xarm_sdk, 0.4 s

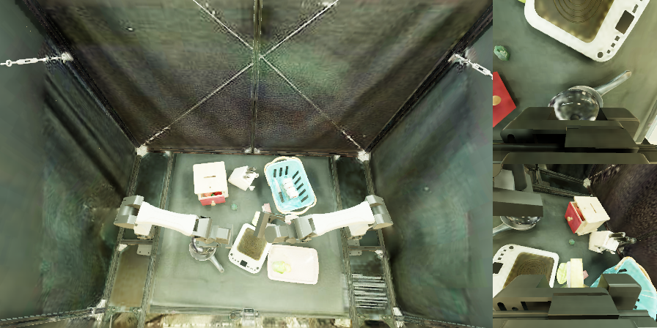R 23 -82 153, 48 55 -69, 88 -30 38, 30. L -48 209 88, 0 -1 -100, -100 1 0, 21. Camera -238 15 1235, 43 0 -90, 0 -100 0
right.set_servo_cartesian([23.3, -81.6, 152.6, 151.1, -38.5, 90.2])
right.set_gripper_position(341)
left.set_servo_cartesian([-48.1, 208.9, 87.6, 179.8, -0.4, -90.8])
left.set_gripper_position(239)

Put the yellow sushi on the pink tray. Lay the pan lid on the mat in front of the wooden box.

right.set_servo_cartesian([-16.7, -128.9, 177.9, 154.8, -40.8, 90.3])
right.set_gripper_position(0)
left.set_servo_cartesian([-27.1, 221.5, 82.9, 180.3, 1.2, -90.3])
left.set_gripper_position(0)
